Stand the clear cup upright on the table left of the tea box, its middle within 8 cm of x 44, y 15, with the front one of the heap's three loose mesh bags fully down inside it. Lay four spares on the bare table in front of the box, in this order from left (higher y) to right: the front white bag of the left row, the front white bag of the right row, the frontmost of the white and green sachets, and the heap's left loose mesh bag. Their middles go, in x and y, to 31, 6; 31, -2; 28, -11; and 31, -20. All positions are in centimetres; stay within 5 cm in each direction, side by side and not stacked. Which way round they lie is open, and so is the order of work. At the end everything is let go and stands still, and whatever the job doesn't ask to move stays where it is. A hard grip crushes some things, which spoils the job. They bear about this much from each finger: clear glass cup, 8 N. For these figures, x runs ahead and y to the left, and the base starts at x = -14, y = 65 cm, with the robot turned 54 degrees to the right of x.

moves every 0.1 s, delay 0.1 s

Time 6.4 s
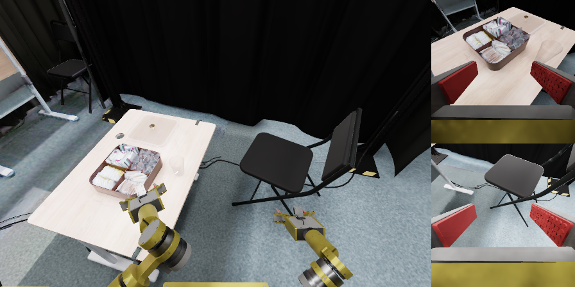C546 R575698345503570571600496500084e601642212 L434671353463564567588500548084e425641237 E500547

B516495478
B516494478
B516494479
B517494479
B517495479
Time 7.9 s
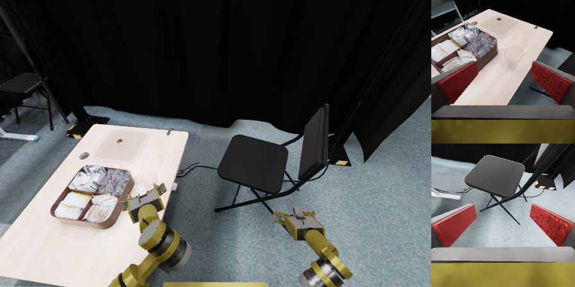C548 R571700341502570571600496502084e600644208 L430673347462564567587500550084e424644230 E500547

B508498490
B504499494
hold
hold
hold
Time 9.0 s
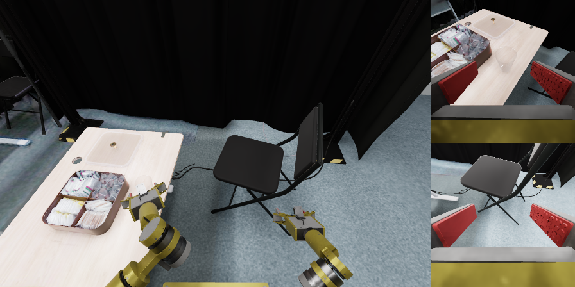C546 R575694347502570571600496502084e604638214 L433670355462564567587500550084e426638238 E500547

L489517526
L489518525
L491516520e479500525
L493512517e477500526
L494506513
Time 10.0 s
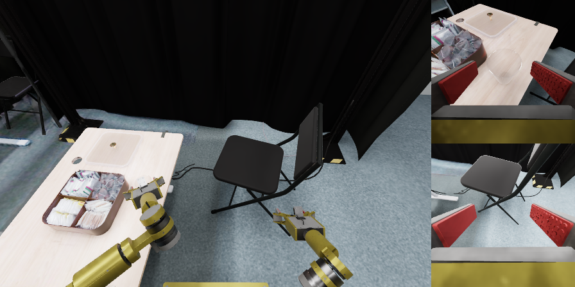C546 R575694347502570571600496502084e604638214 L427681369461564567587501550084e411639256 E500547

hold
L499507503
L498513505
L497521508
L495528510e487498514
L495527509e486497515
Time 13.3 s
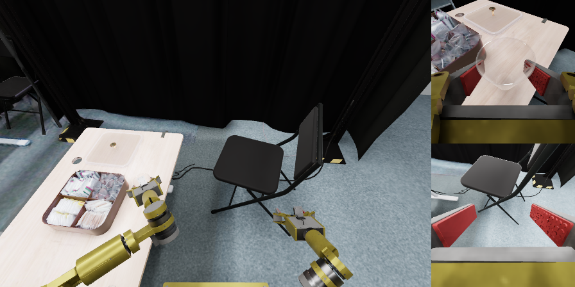C546 R575694347502570571600496502084e604638214 L423686373458564564584500555066e407637262 E500547

L489490458500494500500
L487500447500493500500
L485503442500493500500
L485503442500494499500
L484503442499494499500
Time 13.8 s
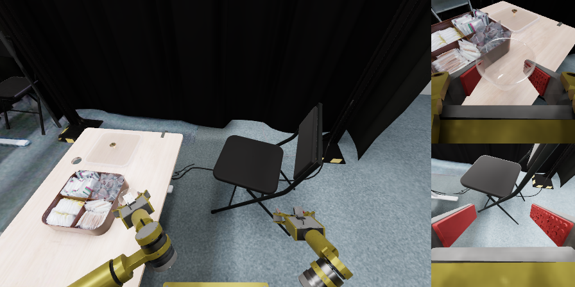C546 R575694347502570571600496502084e604638214 L416682348450564559576500565066e405640248 E500547

L484503442499493500500e502501449
L480503444500492500500e502499446
L476504443499492500500
L465502453499492500500
L457502461500492500500
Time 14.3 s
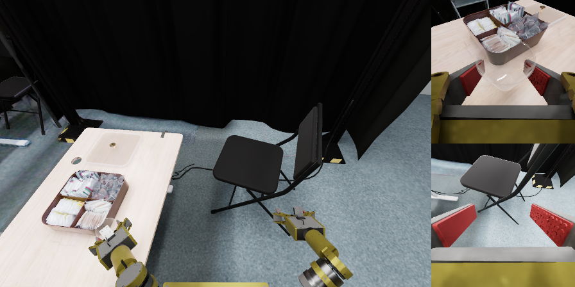C546 R575694347502570571600496502084e604638214 L405683319443564551567500575066e401640225 E500547

L448501474500492500500e481491466
L443501484499492500500e481491473
L444501490500492500500
L448500496500494500500
L457504498500495500500
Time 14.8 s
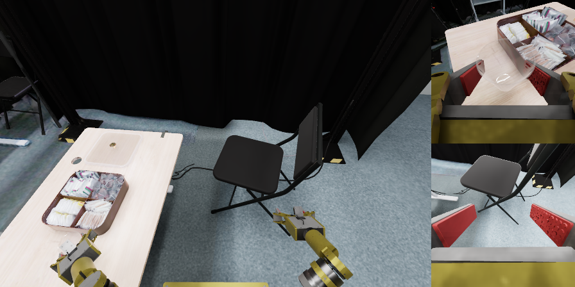C546 R575694347502570571600496502084e604638214 L378683309437565542555499583066e390637212 E500547

L464508499500495501500
L476515499500497501500
L486521499
L494523499
L498523499
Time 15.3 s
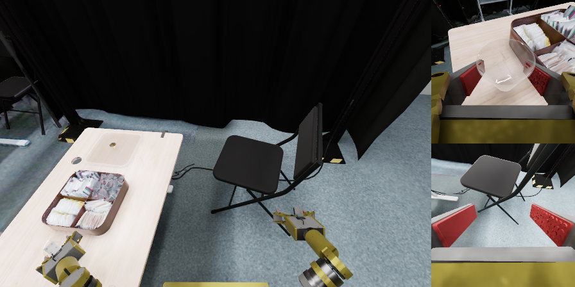C546 R575694347502570571600496502084e604638214 L365691309434564539551499586067e382635211 E500547

L499516500
L499509500
L500504500e505500498
Le505500498
hold
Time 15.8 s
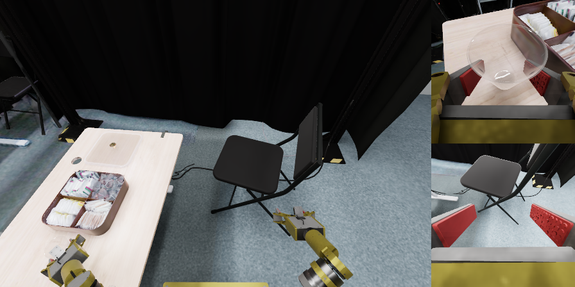C546 R575694347502570571600496502084e604638214 L364697309434564539551499586067e383635211 E500547

hold
hold
L500500500500500500517
L500500500500500500517
L500500500500500500513
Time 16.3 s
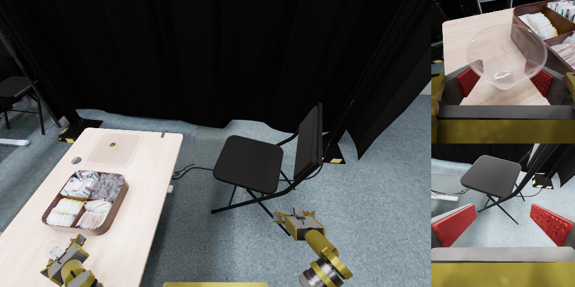C546 R575694347502570571600496502084e604638214 L364697309434564539551499586074e383635211 E500547

hold
hold
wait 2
L501492499
L503484498
L505472497
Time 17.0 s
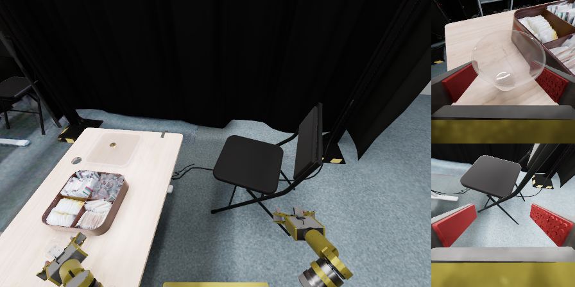C546 R575694347502570571600496502084e604638214 L364694309434564539550500586082e383635211 E500547

L507462497
L507466507497504497500
L506473518493507498500
L502483513496506497500
R501498500 L499492526492512493500e524478500
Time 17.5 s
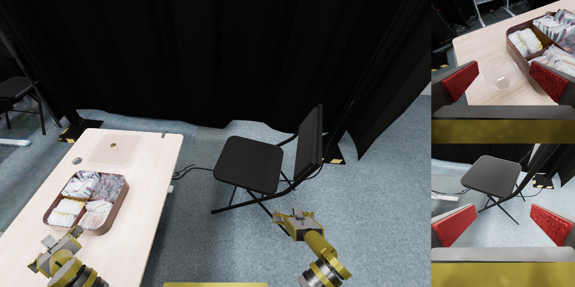C547 R572696344502570571600496501084e600638212 L364682310438568539556504582082e382636213 E500547

L497497541484521491500e555483511
R500503500 L496496547484521488500e518484539
R500506499 L497495550484521487500e466492567
R500507499 L494491555484523491500
R500509500 L494493556484523492500
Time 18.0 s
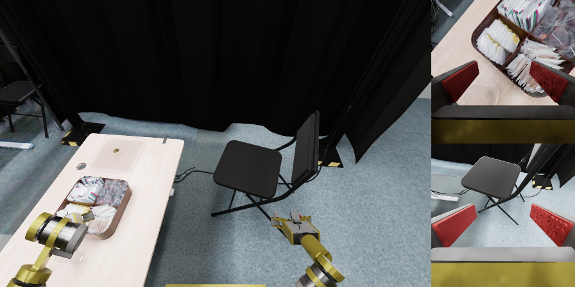C547 R572708345502570571600496502084e601642213 L365697331466588534584513552082e388643230 E500547

R500509500 L494493556484522492500
R500506500 L494493556484522491500
R500503500 L493493552484521491500
L493493549485519492500
L495493540489515494500
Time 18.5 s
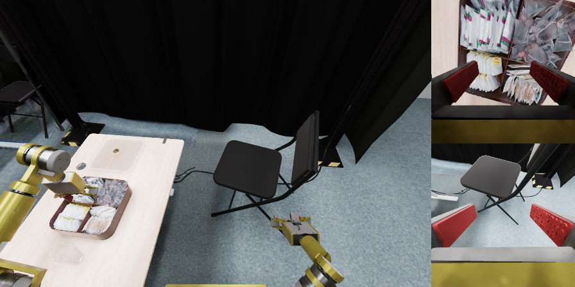C547 R572711345502570571600496502084e601642213 L363696357492599512599507508082e370630272 E500547

L497493532491512495500
L498496521493509497500
L499495515496505498500
L500499506
L500499502
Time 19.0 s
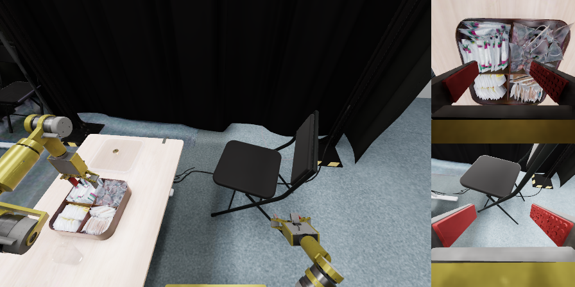C547 R572711345502570571600496502084e601642213 L361695369499600499599501490082e368612295 E500547

hold
hold
L500503502501500500460
L500506503501500500460
L500508503500500500460
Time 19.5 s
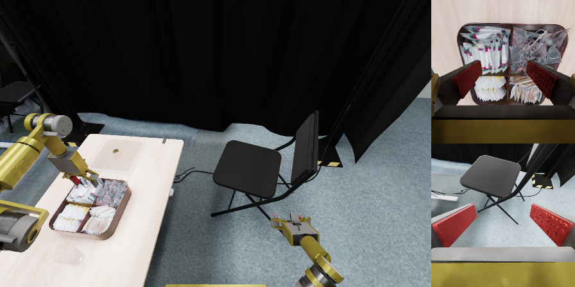C547 R572711345502570571600496502084e601642213 L361695371500600500599500490064e368611296 E500547

L500508503500500500470
L500507503500500500489
L500508503
L500509503
L499509502
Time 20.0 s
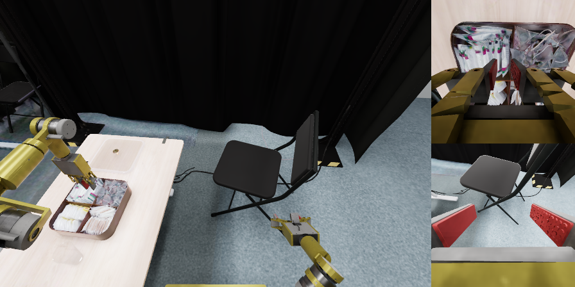C547 R572711345502570571600496502084e601642213 L361700372500600500599500490024e369610297 E500547

L500511501500501500500
L500513501
L500512500
L500509500
L500504500
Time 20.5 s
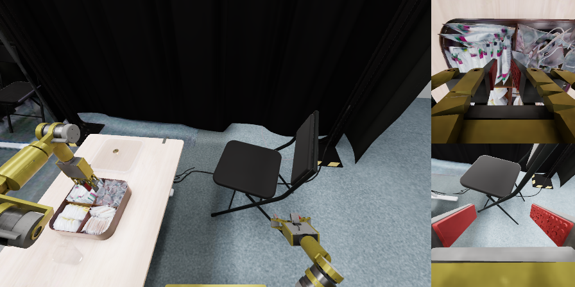C547 R572711345502570571600496502084e601642213 L361706373500600500599500489024e370610298 E500547

hold
hold
hold
hold
L500500500500501500495
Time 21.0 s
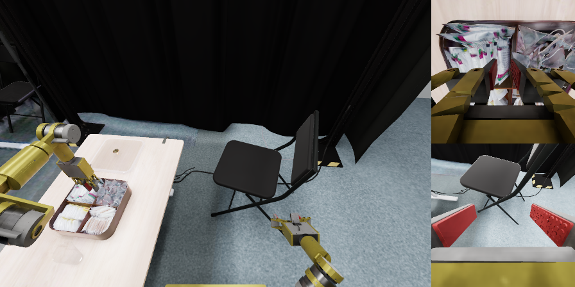C547 R572711345502570571600496502084e601642213 L361707373500600500599500489024e370610298 E500547

L500500499500501500495
L500499500500500500494
L500500500500500500494
L500500500500500500495
L500499500500500500495
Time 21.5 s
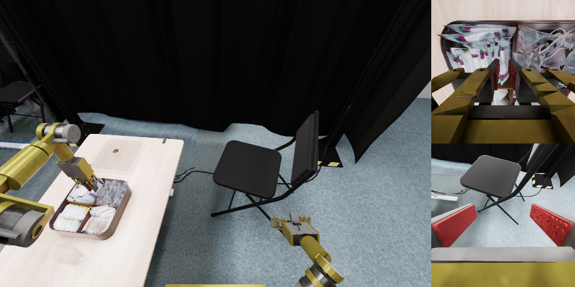C547 R572711345502570571600496502084e601642213 L360707373499600500599501488014e370610298 E500547

L500500500500500500495
L500500500500500500495
L500500499500500500495
L500499500500500500495
hold
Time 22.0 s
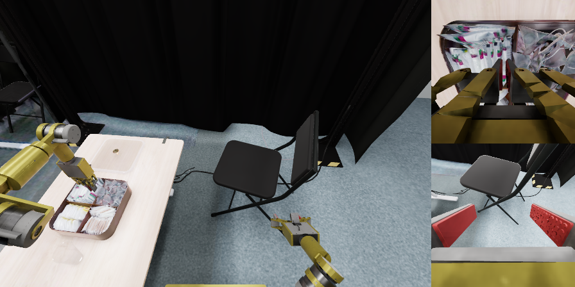C547 R572711345502570571600496502084e601642213 L361707373499600500599501488005e370610298 E500547

hold
L500500500500500500507
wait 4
L500492500
L500484500
L499472501
L499463501
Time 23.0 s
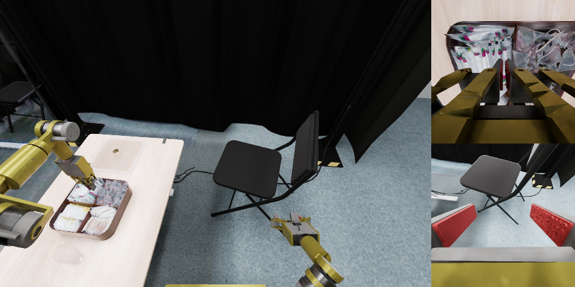C547 R572711345502570571600496502084e601642213 L361702372499600499599501487004e370610298 E500547

L500462501
L502464501
L511475501503491497500
L519484501506483493500
L527496498507479490500
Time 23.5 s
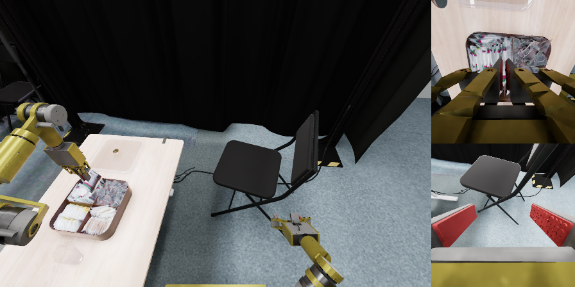C547 R572711345502570571600496502084e601642213 L364685373503600503600498497004e369611296 E500547

L533502499508476488500
L536504498509475488500
L536505497509474488500
L536505497508474488500
L536505497508475488500
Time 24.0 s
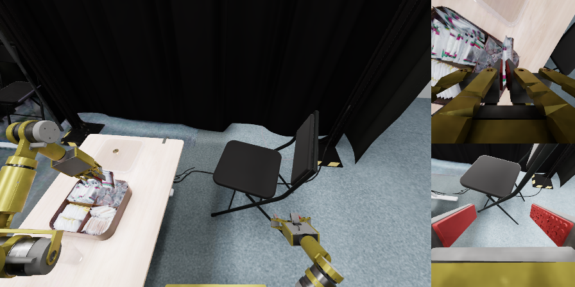C547 R572711345502570571600496502084e601642213 L382686373517595524588474540004e380627282 E500547

L537505497509475488500
L536505497508475488500
L537505496508475487500
L537505497509474487500
L535508496508474488500e543510451
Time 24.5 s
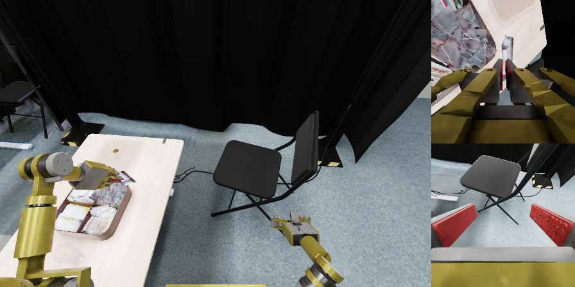C547 R572711345502570571600496502084e601642213 L400687373520584550552448567004e404639262 E500547

L533510495507475488500e538505451
L526516495506481491500
L523521496505486493500
L515528496502493496500e501502477
L509533496e482506486
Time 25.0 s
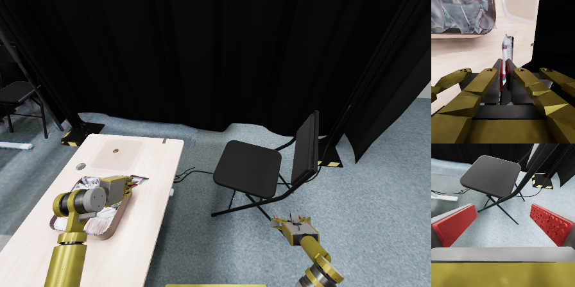C547 R572711345502570571600496502084e601642213 L414694373512574566516433572004e422641242 E500547

L502534498
L500534499
L500530499e477505496
L500526499e472505496
L499518498
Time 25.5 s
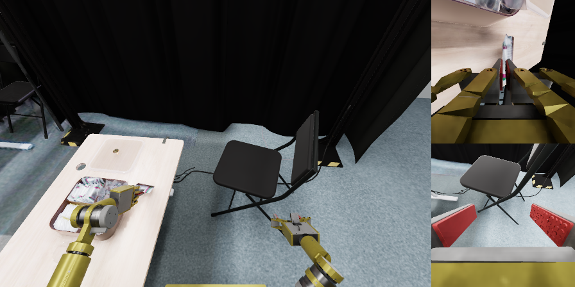C547 R572711345502570571600496502084e601642213 L415711372512574566514433573004e414643238 E500547

L499511499
L500505500e488501499
Le488501499
hold
hold
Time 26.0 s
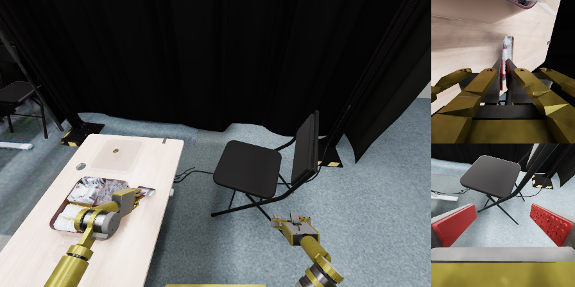C547 R572711345502570571600496502084e601642213 L415715372512574566515433573004e407644237 E500547

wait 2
L498498494500500500514
L497496488500500500512
L498490488498504502509
L499485491496509504500e462502503
L500475501495517508500e445500524
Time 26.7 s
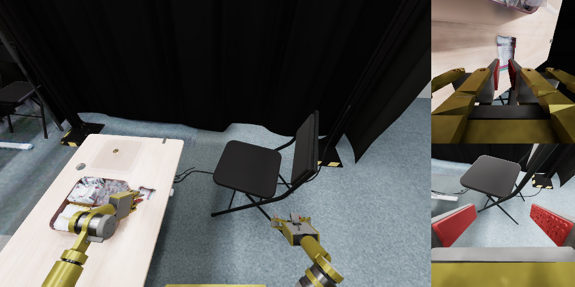C547 R572711345502570571600496502084e601642213 L414713367514576563519435574015e403644237 E500547

L500469507493524511500
L495467510493525511500
L489469509493525512500
L484476505493524512500
L481482502493523511500
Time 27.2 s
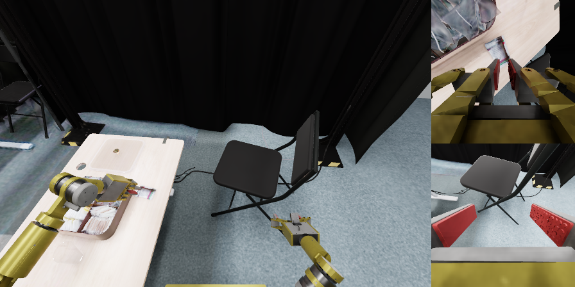C547 R572711345502570571600496502084e601642213 L412699368521588543561453564015e378639257 E500547

L476488498492523511500
L472489497492524512500
L468491495492525512500
L466493494492525512500
L465494493491524512500e487473528
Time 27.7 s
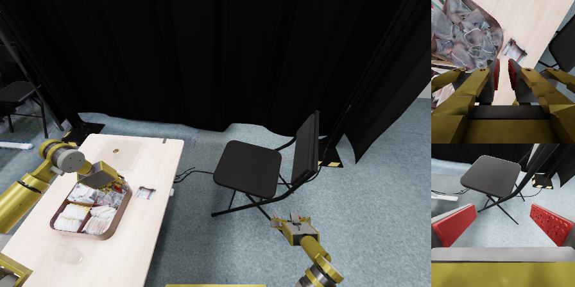C547 R572711345502570571600496502084e601642213 L399695365516597519592478533015e363625277 E500547

L465494492491524511500
L470494494493521509500
L474495495494518509500
L482497496496512506500
L489498498498507504500
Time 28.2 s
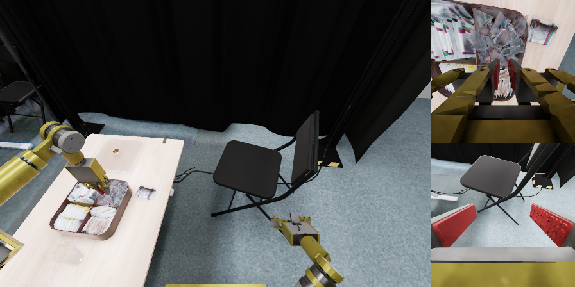C547 R572711345502570571600496502084e601642213 L383693361502600502600498496015e358613288 E500547

L495499499499503502500
hold
hold
hold
L500508499500501500531
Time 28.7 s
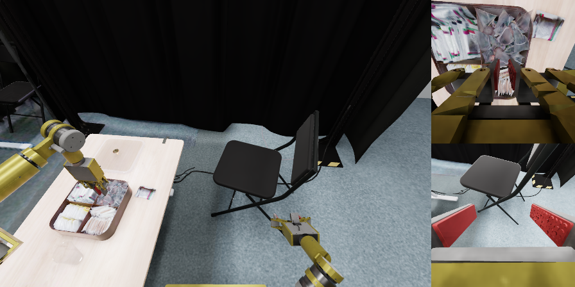C547 R572711345502570571600496502084e601642213 L381693361500600500600500492015e358612289 E500547

L499516499500501500531
L499523498499500500523
L499527498499500500505
L499523498
L500519498
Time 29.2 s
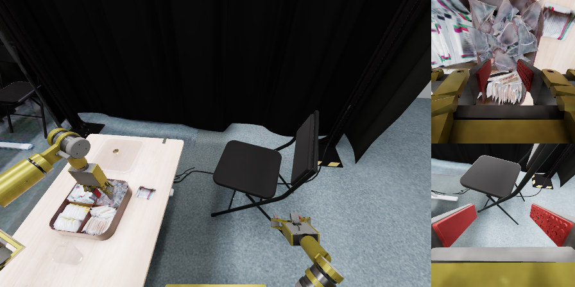C547 R572711345502570571600496502084e601642213 L381702361499600500600501491045e359614288 E500547

L500517499
L500516499
L500513499
L500511499
L500505500
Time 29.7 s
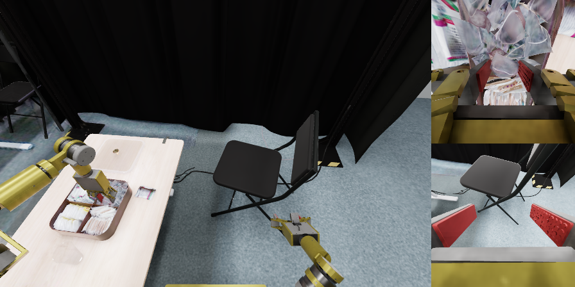C547 R572711345502570571600496502084e601642213 L380711360499600500600501491045e361616288 E500547

hold
hold
hold
L500500500500501500495
L500500500500501500495
L500500500500500500495
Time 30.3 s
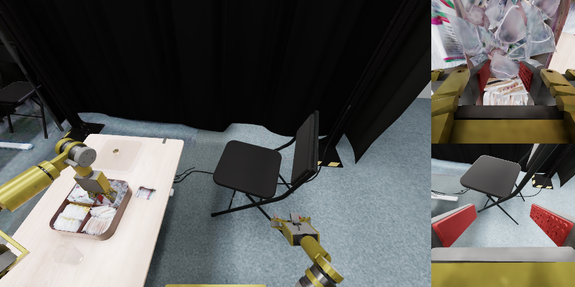C547 R572711345502570571600496502084e601642213 L381712360499600499600501491042e361616288 E500547

L500500500500500500495
L500500500500500500495
L500499500500500500495
L500499500500500500495
L500500500500500500495
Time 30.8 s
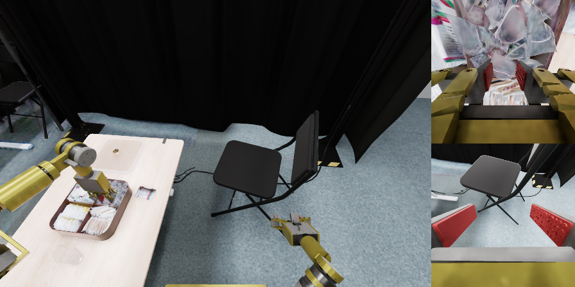C547 R572711345502570571600496502084e601642213 L380712360499600499600501490033e361616288 E500547

L500500500500500500495
L500500500500500500495
L500500500500500500495
L500499500500500500495
L500499500500500500508
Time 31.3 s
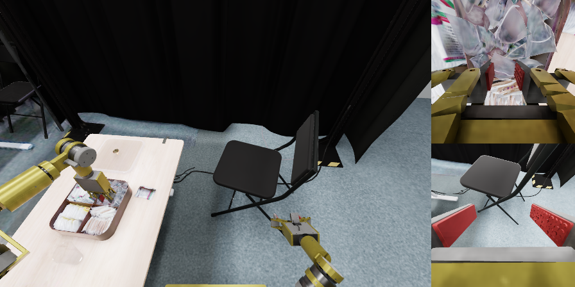C547 R572711345502570571600496502084e601642213 L380712360499600499600501490030e361616288 E500547

hold
hold
hold
L500492500502501500500
L500484500503501500500
L500473501505502499500
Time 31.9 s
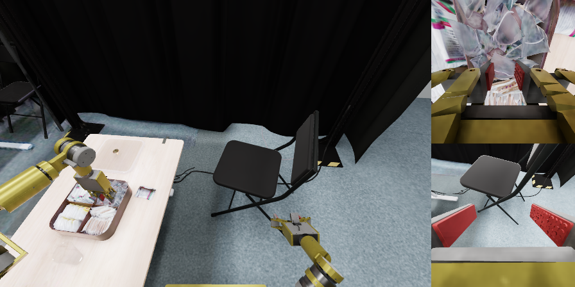C547 R572711345502570571600496502084e601642213 L381709360500600501599501489030e360616287 E500547

L501463503506503498500
L510470518508504498500
L520480534510504499500
L527491544510505498500
L531498550510505498500
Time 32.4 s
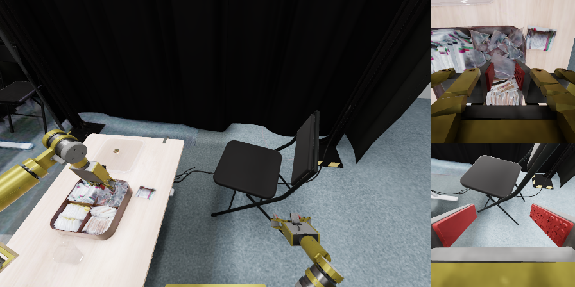C547 R572711345502570571600496502084e601642213 L387697370503599515599500483030e358615286 E500547

L532501551510504498500
L533501551510505498500
L528505544509505498500
L525509538509504499500
L517518527505502499500e524503508
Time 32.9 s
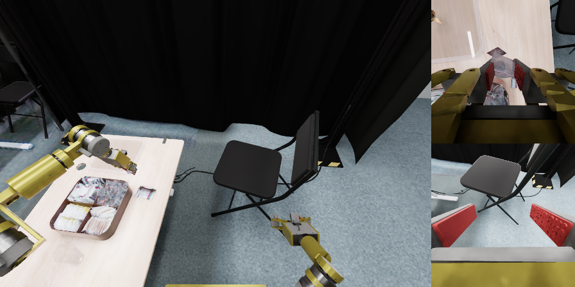C547 R572711345502570571600496502084e601642213 L402699396509594533597500475030e370614295 E500547

L512525517502501499500
L507529509
L503532503
L501529500
L501526499
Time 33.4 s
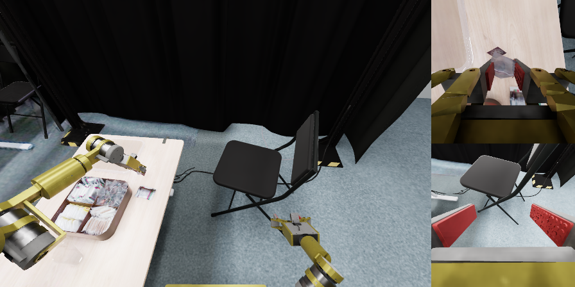C547 R572711345502570571600496502084e601642213 L406713402510593536596500473030e380615298 E500547

L501518500
L501511500
L500505500
hold
hold
